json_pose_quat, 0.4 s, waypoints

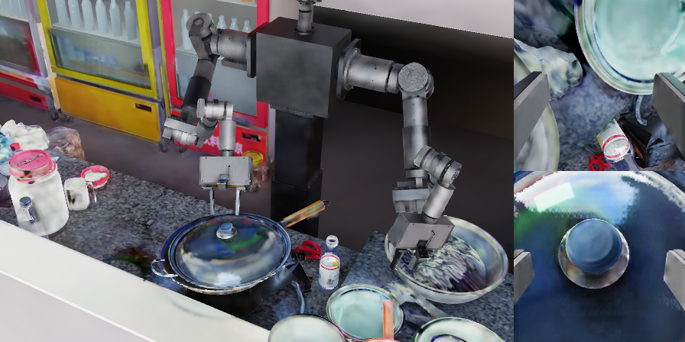R 576 24 323, 61 29 -74, 34 -93 -9, 66. L 514 542 284, 21 -22 -95, 68 -67 30, 51. Camera 1718 737 1381, -73 -39 -56, -47 88 0
{"right": {"position": [0.576, 0.024, 0.323], "rotation": [0.103, -0.921, -0.148, -0.345], "gripper": 0.066}, "left": {"position": [0.514, 0.542, 0.284], "rotation": [0.141, 0.913, 0.379, 0.055], "gripper": 0.051}}

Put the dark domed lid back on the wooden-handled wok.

{"right": {"position": [0.542, -0.009, 0.369], "rotation": [0.105, -0.920, -0.146, -0.349]}, "left": {"rotation": [0.141, 0.913, 0.378, 0.055], "gripper": 0.052}}
